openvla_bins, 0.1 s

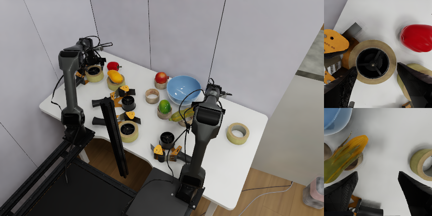R 225 34 1289, 2 50 87, 96 24 -16, 89. L -419 -243 1570, -2 50 87, 99 -13 10, 88. Camera 1144, 1 -63 -77

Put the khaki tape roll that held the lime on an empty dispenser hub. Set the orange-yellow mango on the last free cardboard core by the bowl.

134 130 128 128 130 131 227 132 126 125 128 126 126 226
